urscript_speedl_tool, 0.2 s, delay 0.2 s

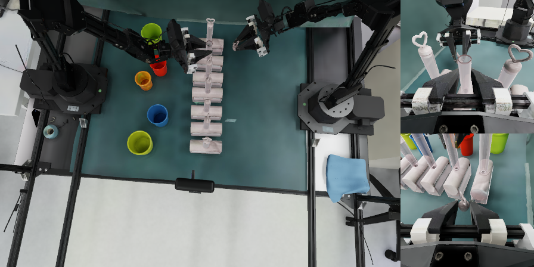R 148 831 507, -88 41 -24, -22 10 97, 19. L 36 773 458, 96 19 22, 22 0 -97, 18. Camera 901, 1 98 20, 100 -1 0

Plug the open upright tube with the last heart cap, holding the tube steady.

speedl(in_tool([0.069, -0.093, -0.015, 0.13, -0.58, 0.31]), a=5) # right
rq_move(255) # right
speedl(in_tool([0.000, 0.000, 0.000, 0.00, 0.00, 0.00]), a=5) # left
rq_move(255) # left
